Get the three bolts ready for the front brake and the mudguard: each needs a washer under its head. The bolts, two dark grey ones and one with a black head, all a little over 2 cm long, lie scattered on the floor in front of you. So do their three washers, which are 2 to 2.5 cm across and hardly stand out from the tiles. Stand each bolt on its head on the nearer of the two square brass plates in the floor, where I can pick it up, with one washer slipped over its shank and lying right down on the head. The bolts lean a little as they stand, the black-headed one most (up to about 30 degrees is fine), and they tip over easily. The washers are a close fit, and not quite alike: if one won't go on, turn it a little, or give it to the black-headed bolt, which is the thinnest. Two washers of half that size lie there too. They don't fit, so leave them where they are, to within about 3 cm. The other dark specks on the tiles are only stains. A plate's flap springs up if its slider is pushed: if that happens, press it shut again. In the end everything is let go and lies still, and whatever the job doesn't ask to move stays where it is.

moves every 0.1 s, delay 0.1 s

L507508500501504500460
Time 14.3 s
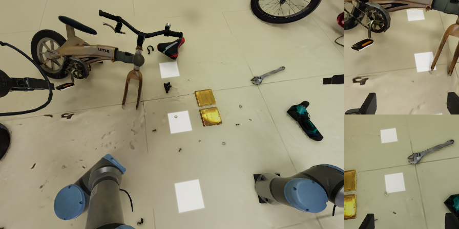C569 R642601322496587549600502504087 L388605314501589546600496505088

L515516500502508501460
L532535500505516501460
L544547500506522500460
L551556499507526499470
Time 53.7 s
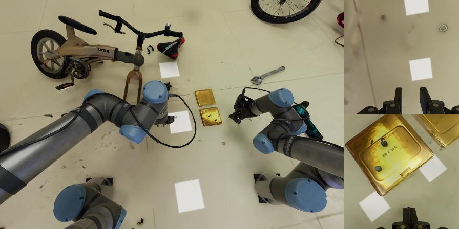C569 R588694325485598509557501582003 L486671302500600500600500503026

R472495516479539477497
R471495516475539481497
R471495515473539483497
R471497515472537488497
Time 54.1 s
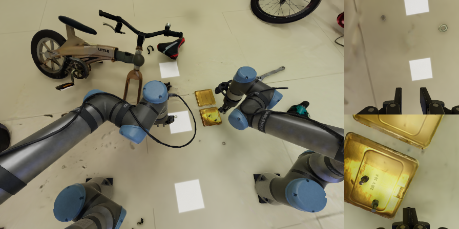C569 R577692330509598480589501545003 L486671302500600500600500503026

R472499514473535490497
R476511513480525495497
R480520512487516497497
R488525507495506500497
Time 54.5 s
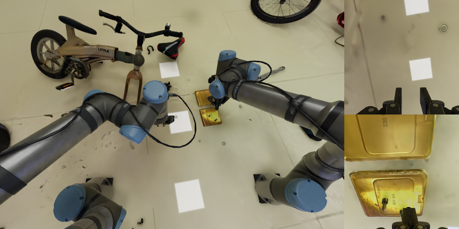C569 R568695335506588452599500512003 L486671302500600500600500503026

R492522505498503500497
R497514502
R499509500
R500502499
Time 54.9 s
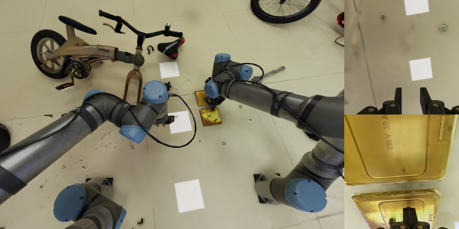C569 R566701337505587451600500510003 L486671302500600500600500503026

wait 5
R500501500
R500502500
hold
hold
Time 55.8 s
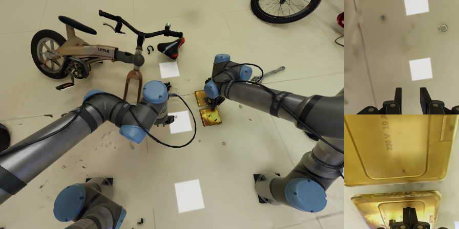C569 R566701336505587450600500510003 L486671302500600500600500503026

hold
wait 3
R500500500500500500516
R500500500500500500516
R500500500500500500516
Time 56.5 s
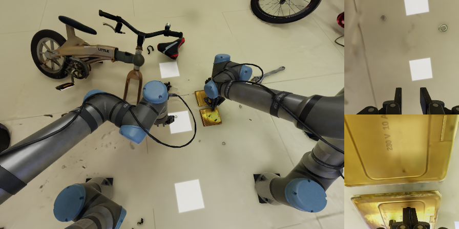C569 R566701336505587450600500510015 L486671302500600500600500503026

hold
R500496503
R500491506
R504481511502500500500
